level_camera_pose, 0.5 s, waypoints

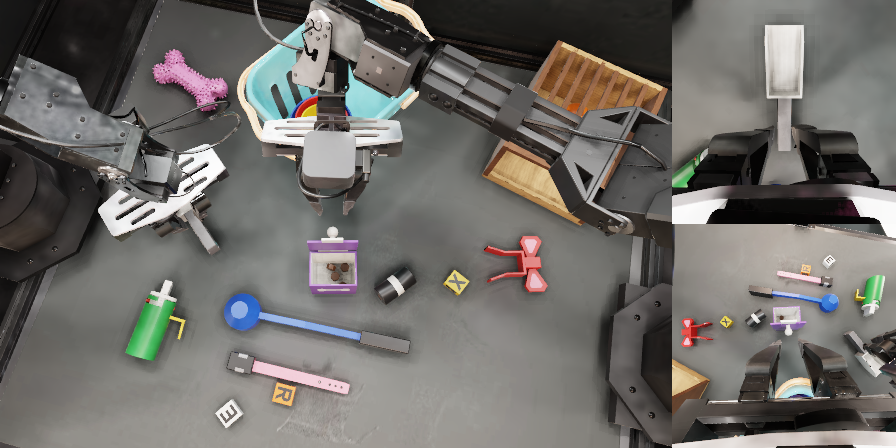R -10 563 192, -1 82 -58, -100 -1 -1, 33. L -204 640 199, 0 100 0, 82 0 57, 27. Camera 700, -1 96 29, 100 1 0
R498641298499582442400499499033 L449660300500600500582500557027

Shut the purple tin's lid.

R498649293499582442400499500034
